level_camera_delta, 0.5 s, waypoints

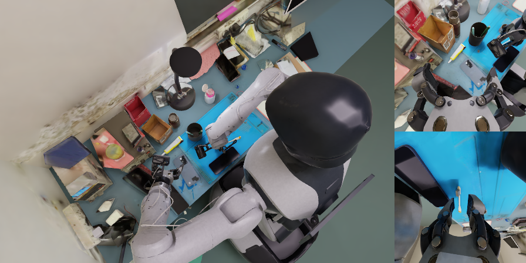R 104 1241 274, 11 99 6, -39 -1 92, 29. L -136 1089 153, 9 62 78, 99 0 -12, 120. Camera 1296, -1 96 27, 100 1 0

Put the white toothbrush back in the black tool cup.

R506513497501499494501 L500500500500500500501
